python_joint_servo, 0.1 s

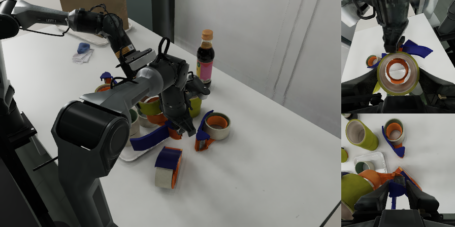R joints 22 92 -72 4 62 31, 322 -162 164, 20 11 -97, -18 -97 -15, 40. L joints -33 105 -86 -43 54 85, 320 -53 198, 7 -67 -74, -97 13 -20, 90. Camera -74 -582 749, 48 54 -69, 75 -66 0
right.servo_j([0.387, 1.614, -1.256, 0.064, 1.077, 0.543])
right.gripper.move(0.040)
left.servo_j([-0.571, 1.831, -1.509, -0.755, 0.946, 1.490])
left.gripper.move(0.090)

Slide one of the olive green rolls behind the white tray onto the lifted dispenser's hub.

right.gripper.move(0.000)
left.servo_j([-0.574, 1.841, -1.516, -0.760, 0.943, 1.489])
left.gripper.move(0.049)
